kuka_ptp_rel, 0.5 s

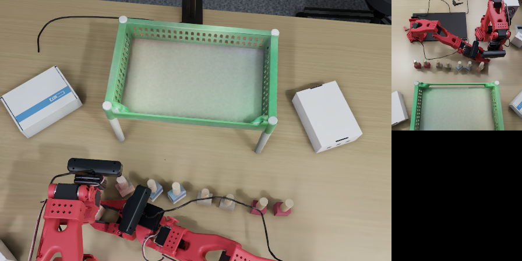R joints -70 66 -32 -13 94, 136 190 18, 33 87 -36, 94 -33 5, 31. L joints -1 -32 40 80 13, 140 195 65, 3 1 -100, -98 -20 -3, 16. Camera 4 7 831, 36 1 -93, 6 -100 2

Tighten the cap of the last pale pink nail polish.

R: PTP_REL {A1 0.26, A2 0.05, A3 -0.44, A4 1.20, A5 -0.38}
R: GRIP(0.0)
L: PTP_REL {A1 -0.38, A2 -0.71, A3 1.43, A4 -0.83, A5 -32.51}
L: GRIP(0.0)
